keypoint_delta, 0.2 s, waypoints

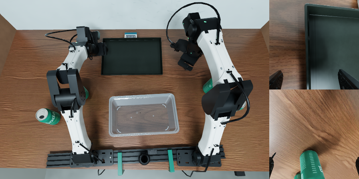R 264 644 390, 24 97 8, 59 -21 78, 100. L -206 754 532, 24 81 54, 97 -26 -4, 66. Camera 808, -2 94 35, 100 2 0

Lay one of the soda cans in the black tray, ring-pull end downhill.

R508512471584472449524489495 L503433485508533466437494510
